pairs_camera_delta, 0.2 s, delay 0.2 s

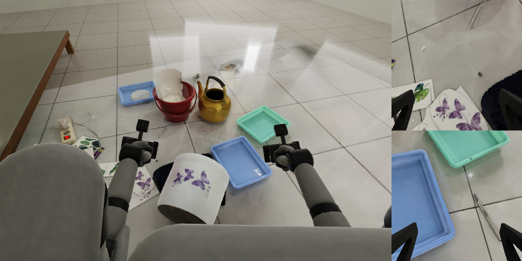R 345 83 816, 14 -2 99, 98 -15 -14, 89. L -227 65 813, -14 -3 99, 97 18 14, 89. Base. Camera 841, 2 -69 -72

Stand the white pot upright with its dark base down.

R: position x=-1 y=+19 z=+20 rotation rx=-0.1 ry=+0.0 rz=+0.0 | L: position x=-1 y=+19 z=+20 grip=-1 | base forward=+0 left=+0 turn_left=+0.0
